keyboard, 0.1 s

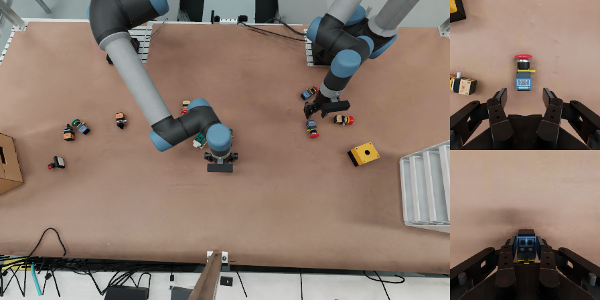R -28 902 247, 0 100 0, -100 0 2, 31. L 375 845 430, 3 99 -14, -99 1 -13, 56. Camera 937, -1 95 31, 100 2 0

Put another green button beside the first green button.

R> z11 L> x1
